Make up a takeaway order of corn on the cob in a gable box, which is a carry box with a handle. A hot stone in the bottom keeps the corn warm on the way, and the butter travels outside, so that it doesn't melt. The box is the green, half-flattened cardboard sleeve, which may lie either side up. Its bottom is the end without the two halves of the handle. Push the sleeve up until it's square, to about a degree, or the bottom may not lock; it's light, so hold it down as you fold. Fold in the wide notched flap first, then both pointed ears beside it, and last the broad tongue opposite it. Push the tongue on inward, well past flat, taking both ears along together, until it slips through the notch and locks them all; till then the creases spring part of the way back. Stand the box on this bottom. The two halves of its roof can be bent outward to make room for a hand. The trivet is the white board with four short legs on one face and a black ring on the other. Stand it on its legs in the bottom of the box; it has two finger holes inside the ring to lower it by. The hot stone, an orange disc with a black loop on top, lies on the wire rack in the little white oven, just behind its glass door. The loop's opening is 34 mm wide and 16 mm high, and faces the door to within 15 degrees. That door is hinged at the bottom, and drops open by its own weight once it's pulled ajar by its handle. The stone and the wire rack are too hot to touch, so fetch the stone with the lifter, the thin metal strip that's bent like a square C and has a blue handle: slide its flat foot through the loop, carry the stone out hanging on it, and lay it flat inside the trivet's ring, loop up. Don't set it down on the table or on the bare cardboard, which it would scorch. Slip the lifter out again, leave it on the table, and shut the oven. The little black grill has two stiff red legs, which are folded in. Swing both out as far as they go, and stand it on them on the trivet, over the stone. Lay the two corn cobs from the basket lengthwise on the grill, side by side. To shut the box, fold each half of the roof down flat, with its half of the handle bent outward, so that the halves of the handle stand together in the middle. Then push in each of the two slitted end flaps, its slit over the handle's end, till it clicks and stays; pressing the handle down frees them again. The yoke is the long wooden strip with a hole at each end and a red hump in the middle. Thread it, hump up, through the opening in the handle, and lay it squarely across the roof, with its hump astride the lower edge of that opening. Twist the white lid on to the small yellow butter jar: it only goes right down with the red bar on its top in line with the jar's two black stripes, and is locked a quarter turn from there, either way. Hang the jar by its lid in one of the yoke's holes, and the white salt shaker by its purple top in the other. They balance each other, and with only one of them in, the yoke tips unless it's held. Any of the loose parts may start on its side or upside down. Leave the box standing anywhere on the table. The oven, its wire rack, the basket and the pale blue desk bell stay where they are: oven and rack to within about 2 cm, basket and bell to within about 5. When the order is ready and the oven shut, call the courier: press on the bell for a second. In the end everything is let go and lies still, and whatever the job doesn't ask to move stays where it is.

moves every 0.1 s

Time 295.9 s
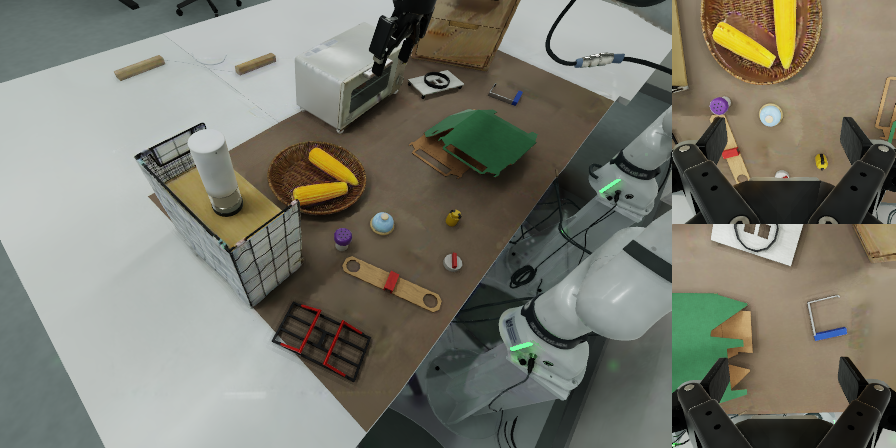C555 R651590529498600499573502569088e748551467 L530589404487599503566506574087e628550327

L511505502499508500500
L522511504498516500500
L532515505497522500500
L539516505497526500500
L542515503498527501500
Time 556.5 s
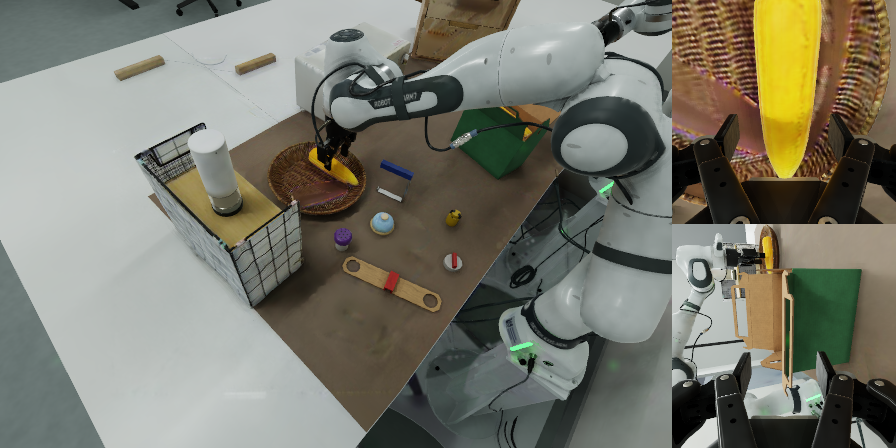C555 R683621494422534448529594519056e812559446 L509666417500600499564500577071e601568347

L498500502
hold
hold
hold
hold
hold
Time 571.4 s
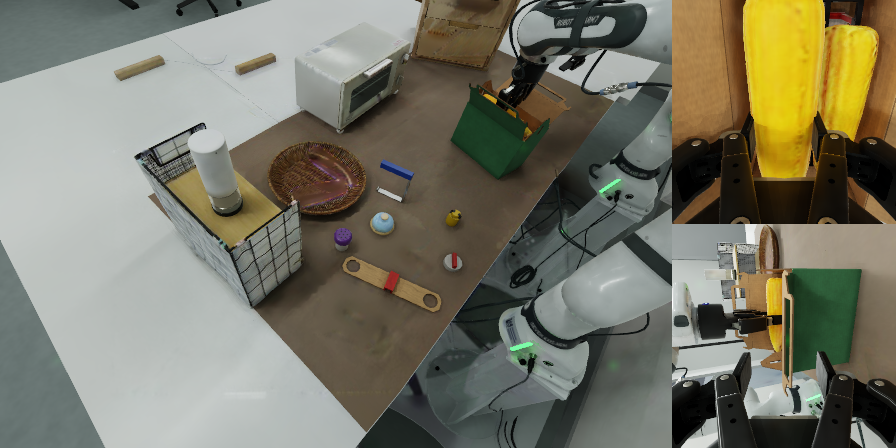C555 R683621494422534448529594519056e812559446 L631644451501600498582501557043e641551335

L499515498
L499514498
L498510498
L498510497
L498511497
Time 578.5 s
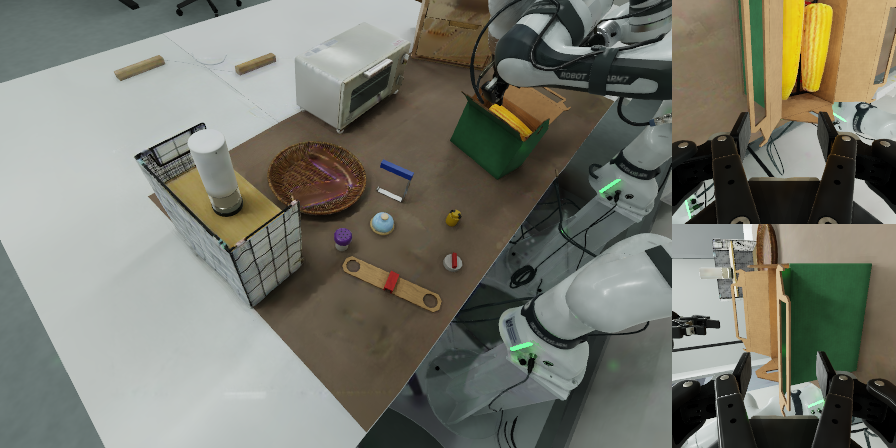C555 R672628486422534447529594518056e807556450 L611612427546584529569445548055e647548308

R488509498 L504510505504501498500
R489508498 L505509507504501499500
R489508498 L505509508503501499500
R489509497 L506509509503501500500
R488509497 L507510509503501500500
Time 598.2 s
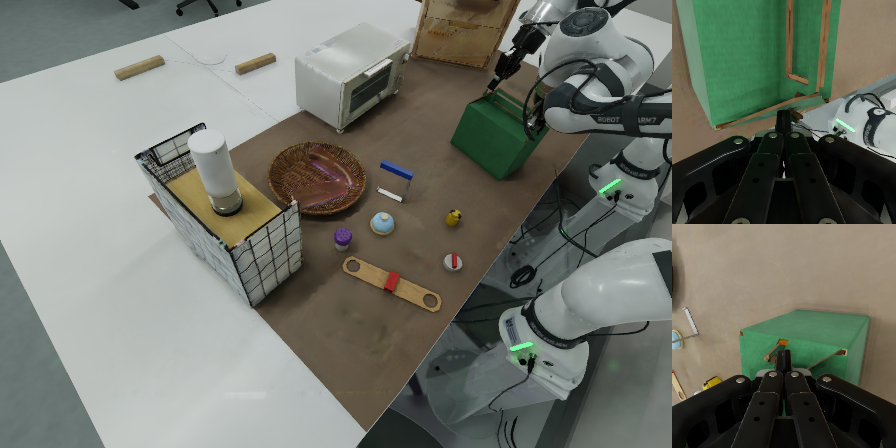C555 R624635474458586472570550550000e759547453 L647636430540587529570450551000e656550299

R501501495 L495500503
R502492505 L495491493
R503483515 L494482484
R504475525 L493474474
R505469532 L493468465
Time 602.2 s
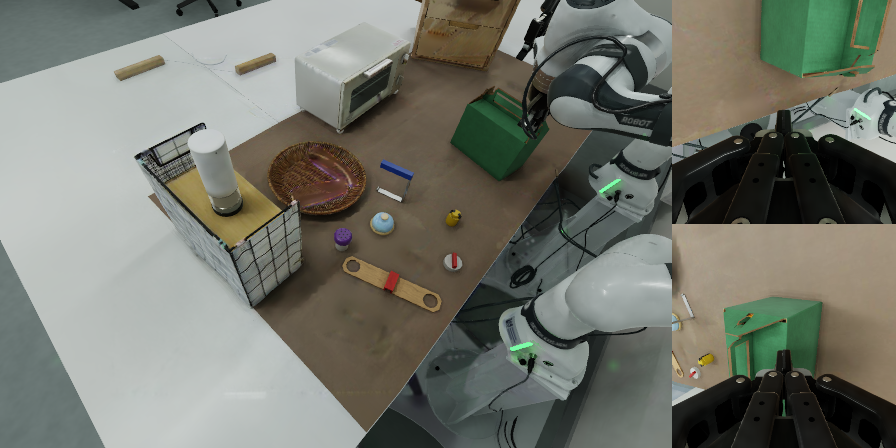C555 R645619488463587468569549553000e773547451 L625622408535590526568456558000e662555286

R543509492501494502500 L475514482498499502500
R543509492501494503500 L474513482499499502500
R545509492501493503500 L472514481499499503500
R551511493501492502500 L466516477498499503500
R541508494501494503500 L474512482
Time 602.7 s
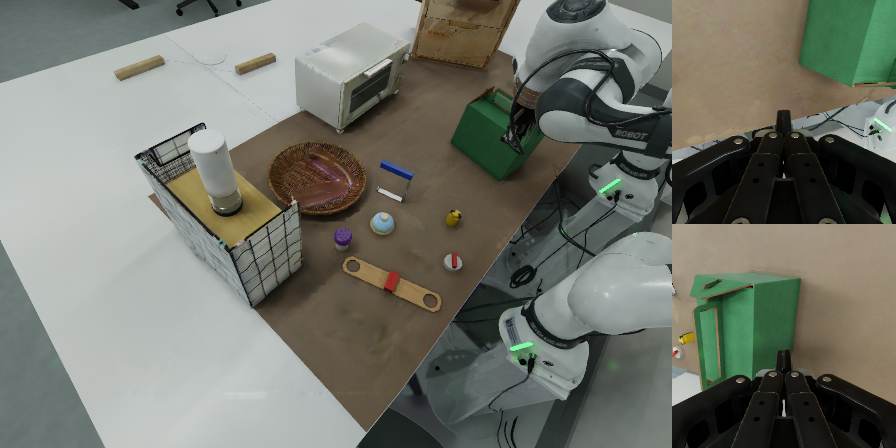C555 R660622488465587466566549558000e784548448 L614627400530592524566462565000e663556286

R541508494501494503526 L473513482499500502540
R543509493501493503526 L471514481499500503540
R549511493501492503525 L466516478499499503540
R539509494501494503512 L473513484500500503540
R540508493501494503500 L471514484500500503540
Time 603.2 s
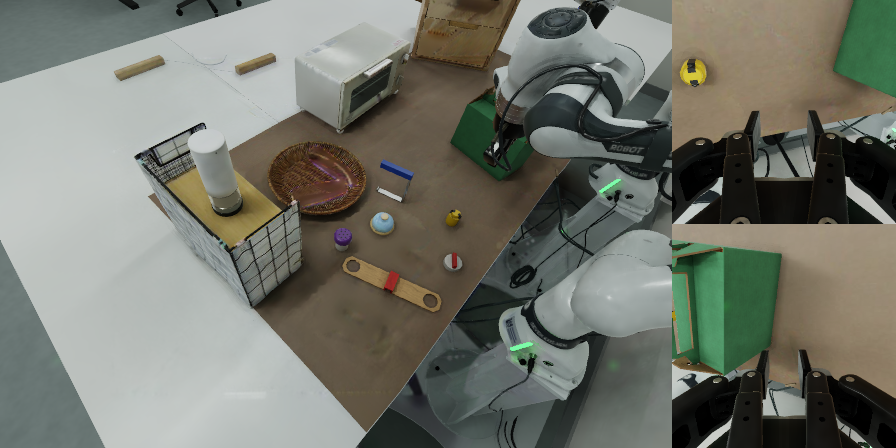C555 R674625488468587464562549561027e793551444 L603632392527594521564466569045e664556287

R542509492501493503500 L469516484499500503532
R547511493501492503500 L463518481499499504520
R537509494500494504500 L470515488500500503506
R523506494500496504500 L468516488499500503500
R511504493501497504500e512507489 L465518487499500503500
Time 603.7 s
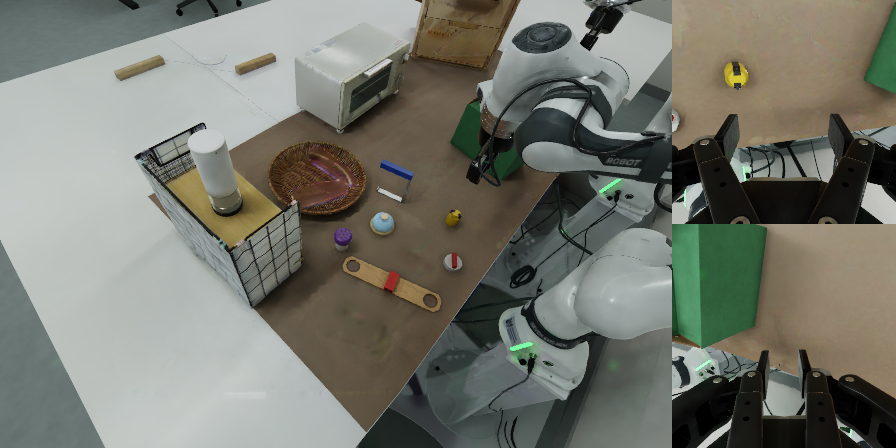C555 R686627487469587462559549564026e801554440 L593636384523596519561471573071e665555289

R505504494501497503500 L460520484498499504500
R503504495501497503500 L468517489
R502504495501498503500 L467518488499500503500
R501503495501498503500 L464518487499500503500
R501503495501498503500 L459520483498500504500
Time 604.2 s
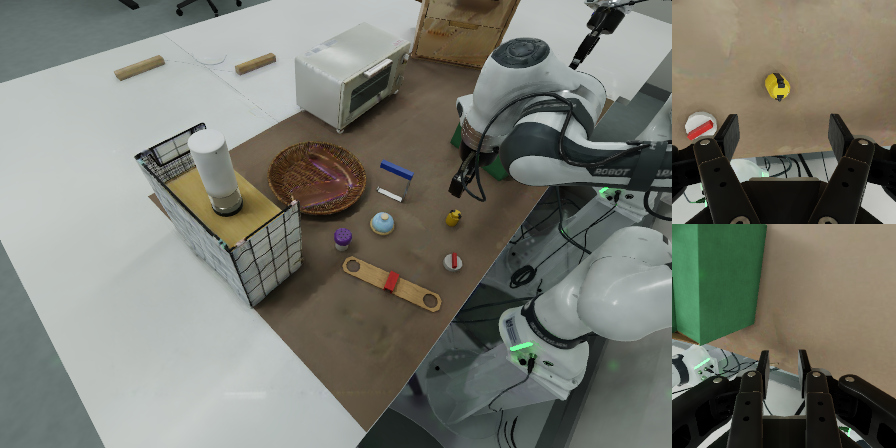C555 R687627487469587461558549565026e801554440 L582641376518597516558476578071e663554292

R501503495501498503500 L467517488499501503500
R501503495501498503500 L466518487499501503500
R501503495501498503500 L464518486498500503500
R501503495501498503500 L459519483498499504500
R500502496 L467516488
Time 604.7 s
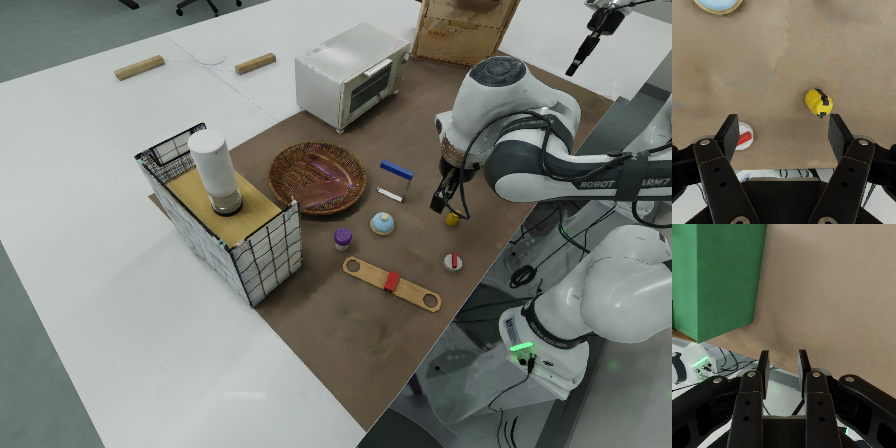C555 R687627487469587461557549566026e802554439 L571646368514598513555481581071e660552296

R499500497 L465516488499501503500
R497499498 L462517486498500503500
R496499499 L456518483497500503500
R496500499 L464515488498501502500
R496500499 L462515488498501502500
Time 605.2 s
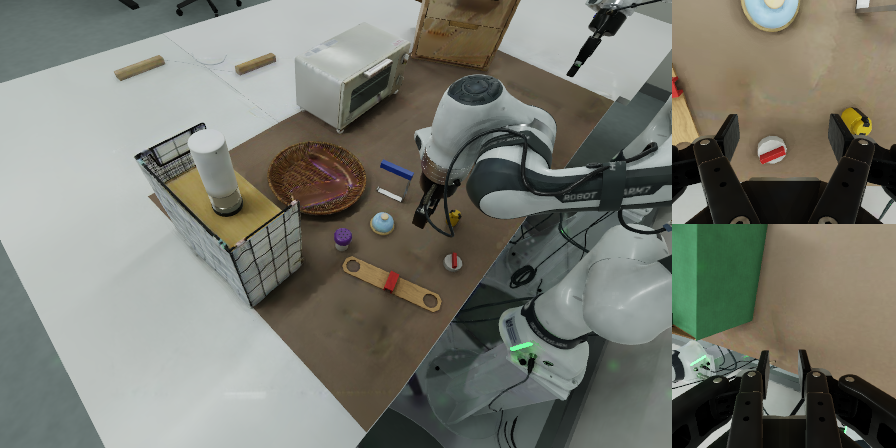C555 R688628486469587462556549567026e803555438 L560651361511599510552486584071e655550300

R496500500 L460516486498500503500
R495499500 L455518482497500504500
R495499500 L464515487498501503500
R495499500 L463516487498501503500
R495499500 L460517485497500503500
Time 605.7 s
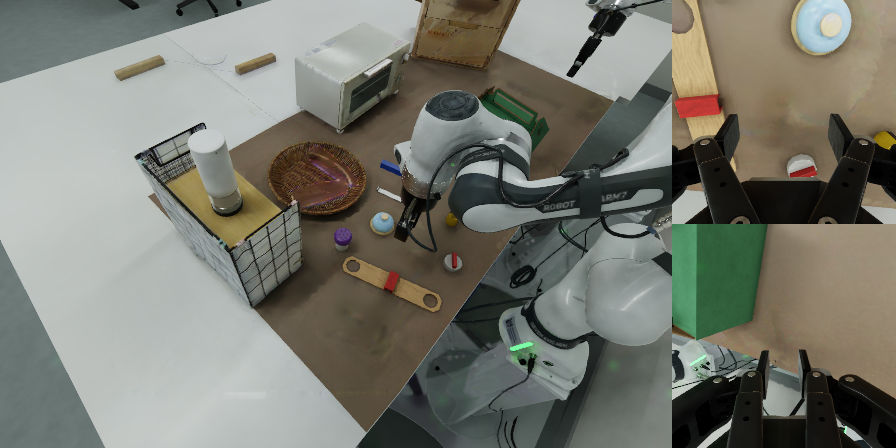C555 R688628486469587462556549567026e803555438 L549656354507600507548491587071e649549305

R495499500 L455519482497500503500
R496500500 L463516486498501502500
R498500500 L462518486497500502500
L459518484497500503500
L455520481496500504500
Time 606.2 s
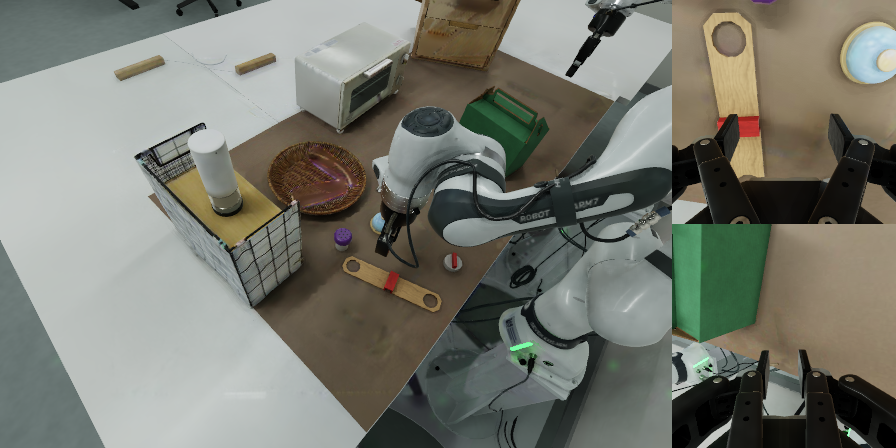C555 R687627486468586462556550566026e803555438 L538660346503600503544496590071e641548309

L463517486497501503500
L466520488497501502500
L469521491498501502500
L471522491498502502500
L473521491498502502500
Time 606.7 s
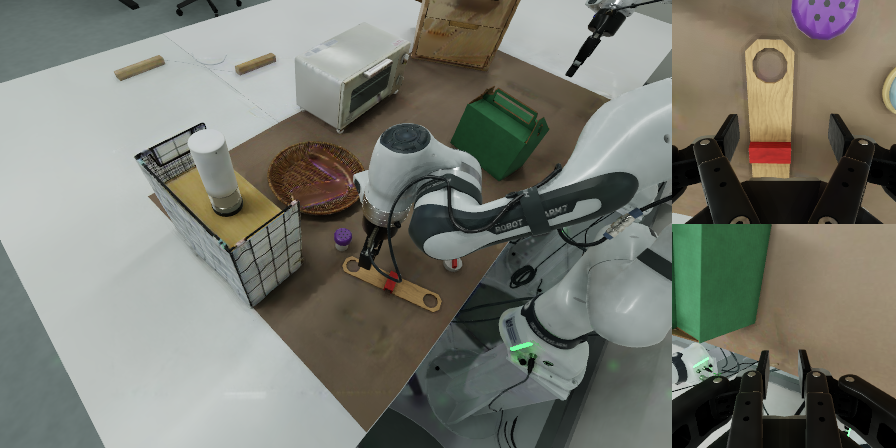C555 R687627486467586462556550566026e803555438 L529666341501600500540500591071e633548313

L479516495499503502500
L484516498499503501500
L488515500500504501500
L489515501500504501500
L490515501500504501500
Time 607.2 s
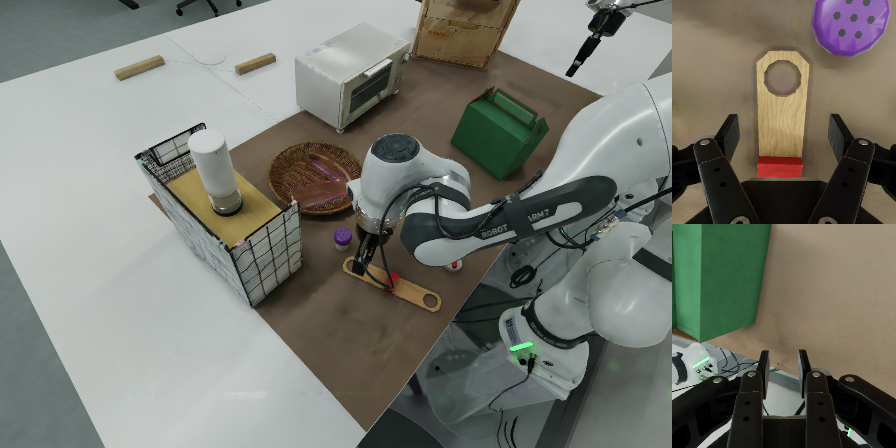C555 R687627486467586462556550566026e803555438 L526670339501600498540501592071e629549315

L491516501500504501500
L492516502501504501500
L493516502501504501500
L494513502501504501500
L495511502501503501500
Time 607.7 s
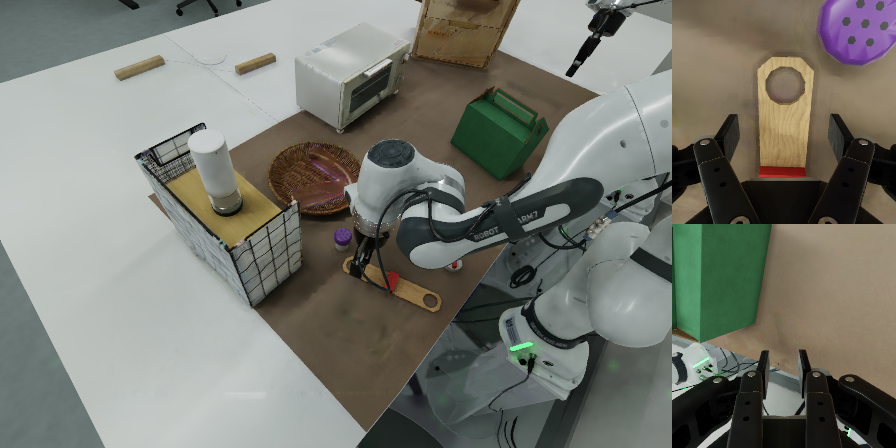C555 R687627486467586462556550566026e803555438 L526673339501600498540502592071e627549316

L495508502501503501500
L495507502502503501500
L495507502502503501500
L496507503502503501500
L496507503502503501500
L496507503502504501500
L496507503502504501500
L496507503501503501500
L496507503501503501500
L496507503501503501500
L496507503501503501500
L496507503501503501500
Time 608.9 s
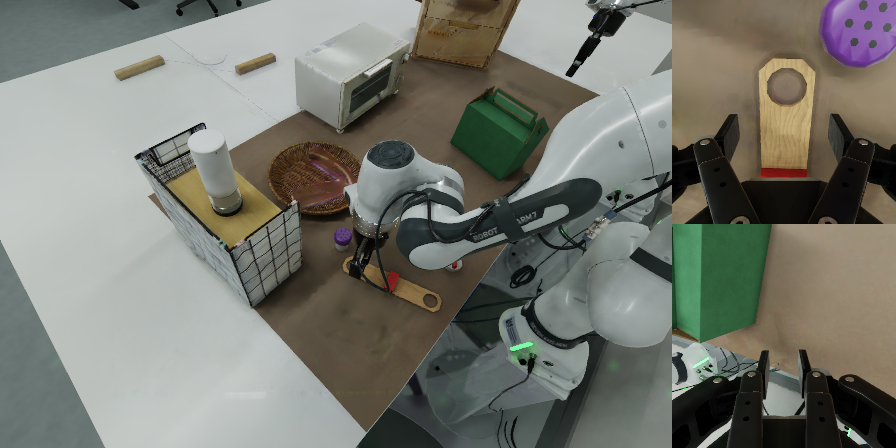C555 R687627486467586462556550566026e803555438 L525673339500600498540502591071e626549316

L496507503501503501500
L497506503501503500500
L499505503
L499503503
L499500503
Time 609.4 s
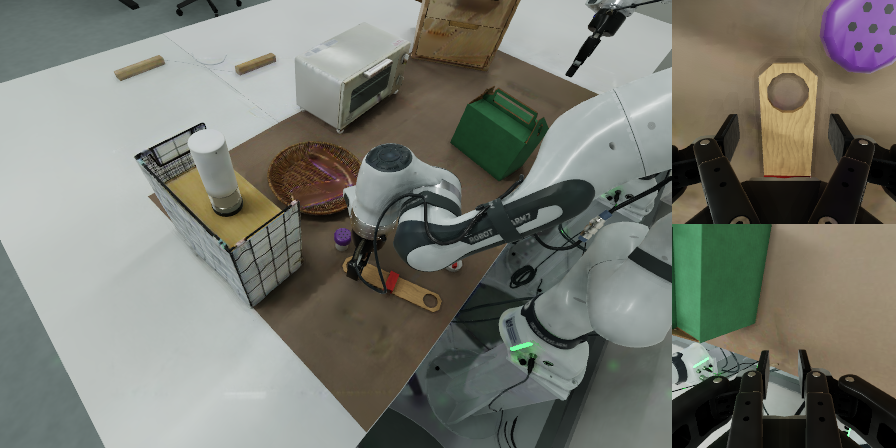C555 R687627486467586462556550566026e803555438 L525675339500600497543503590071e625550317

L499499503
L499499503
L499499503
L499499503
L499499503
L499499503
L499499502
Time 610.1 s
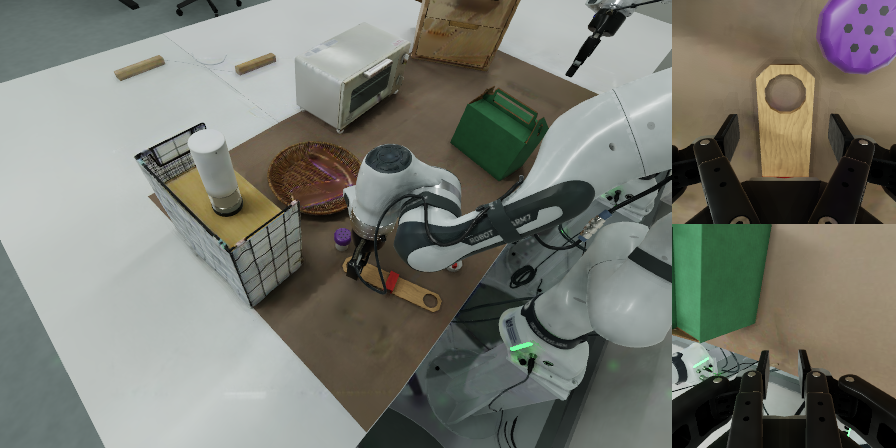C555 R687627486467586462556550566026e803555438 L524675339500600498543502590071e625550317

hold
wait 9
L501505500
L501510500
L501512500
L500511500
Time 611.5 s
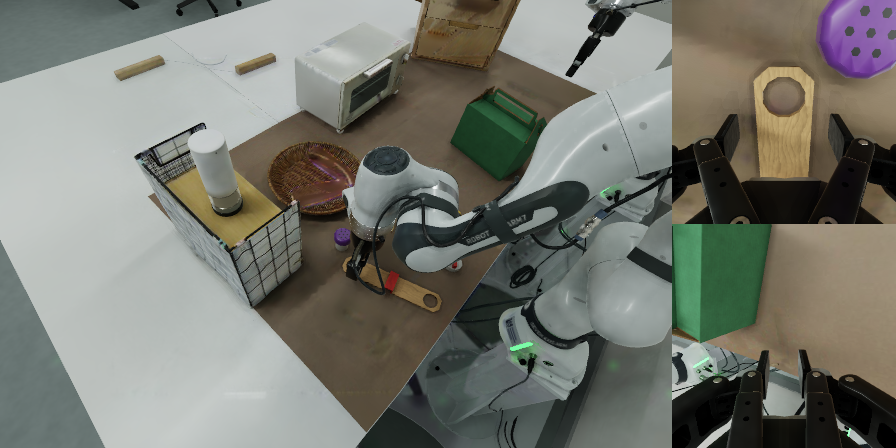C555 R687627486467586462556550566026e803555438 L524677340501600498543501590071e624550318

L500511500
L500510500
L501509500
L501509500
L501510500
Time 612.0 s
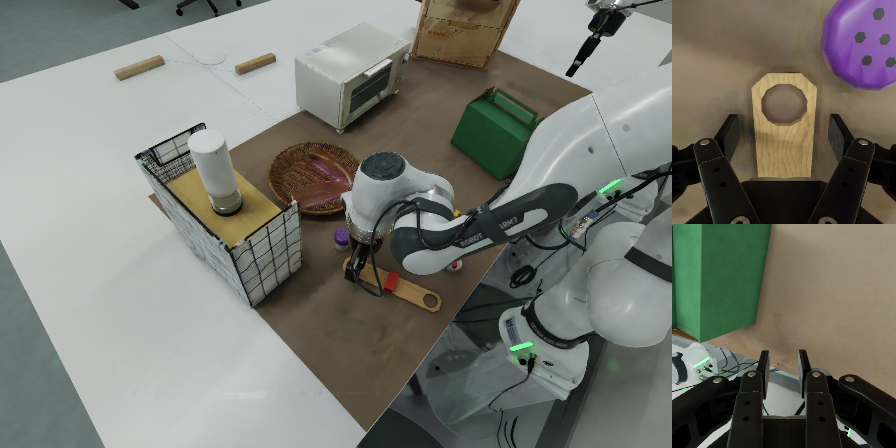C555 R687627486467586462556550566026e803555438 L524680340501600498543501590071e621551319

L502508499
L502505499
L503503499
L503502500
L503501500
L503501500
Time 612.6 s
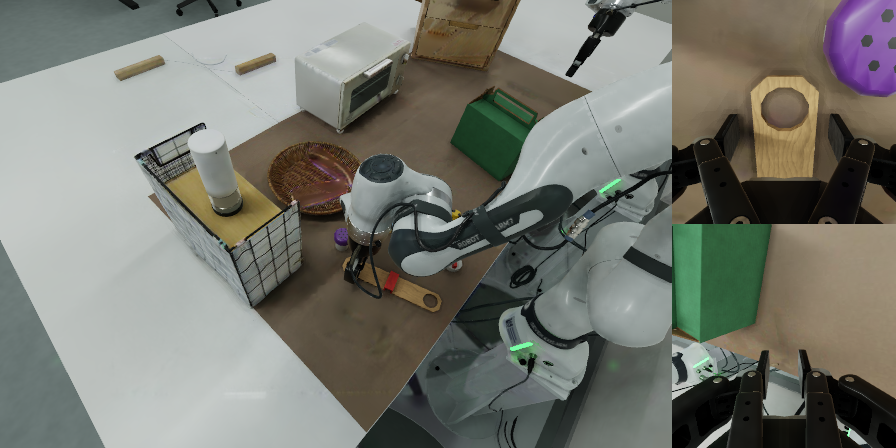C555 R687627486467586462556550566026e803555438 L524682340501600498543501590071e620551320

L503501500501500501460
L503501499501500501460
L503501499501500501460
L504500498500500501460
L506502497500500501460
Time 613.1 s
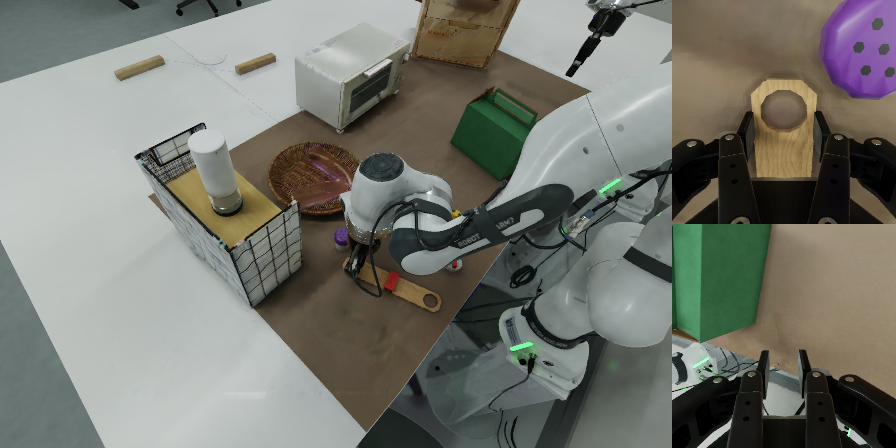C555 R687627486467586462556550566026e803555438 L523681340500600499543501590048e621551320

L506501497500500501460
L506501497500500501460
L506501497
L506501497
L506501497
L506501497
L506501497
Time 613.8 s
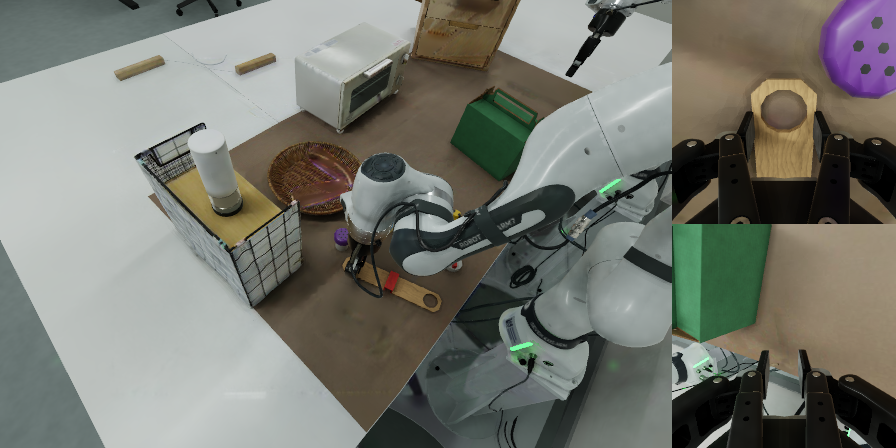C555 R687627486467586462556550566026e803555438 L523681340499600499543501590048e621551319

L506501497
L505501497
L504501497
L502501498
L501501498
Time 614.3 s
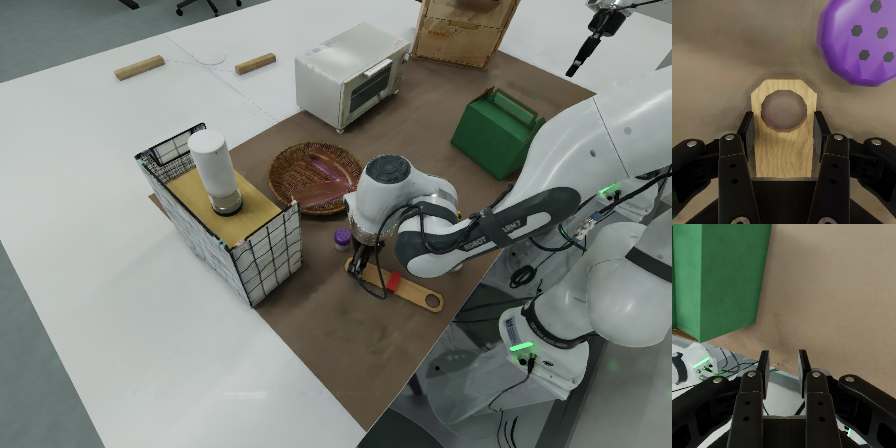C555 R687627486467586462556550566026e803555438 L525681340499600500543501590047e623550318

L501501498
L500501498
L501477499
L501453499
L510437512499494499490
L516426524500488500490
L522437534499484501490
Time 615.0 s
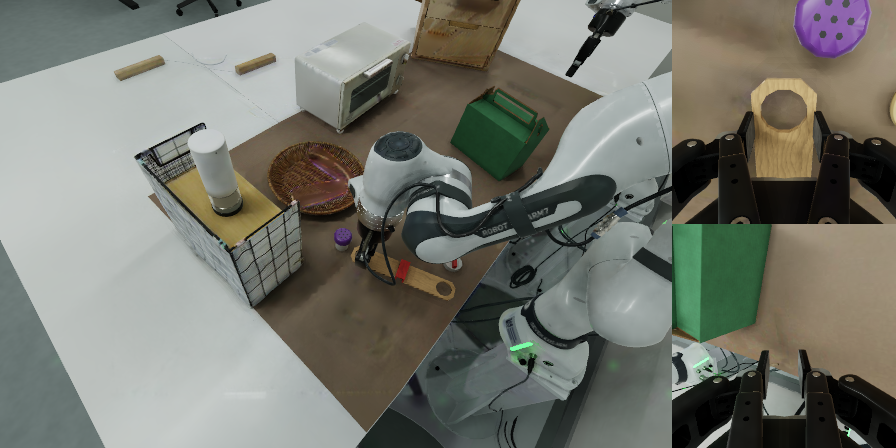C555 R687627486467586462556550566026e803555438 L528668343500600500538500592047e631549315

L525452539499483501490
L526466539498482500490
L520478528498486500490
L520481527498485500490
L520479528498484500490
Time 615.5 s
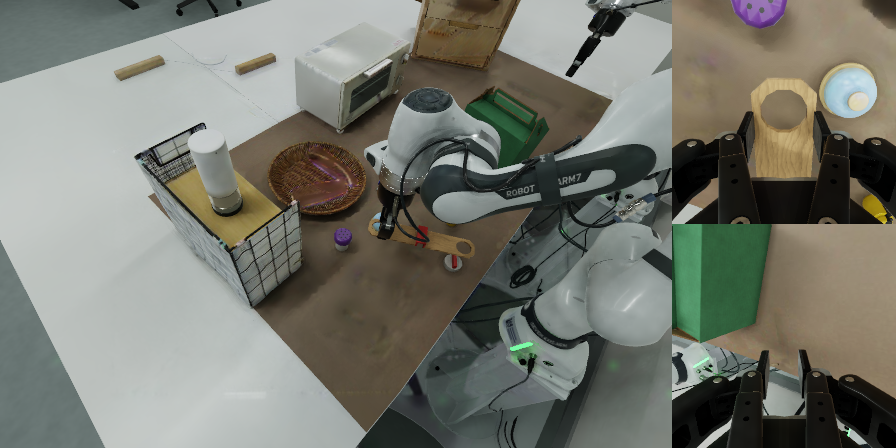C555 R687627486467586462556550566026e803555438 L538658356500600501522500598047e640548311

L523476533498482500490
L519477528498486501490
L520476530499486501490
L522476531499484500490
L525475535500482500490
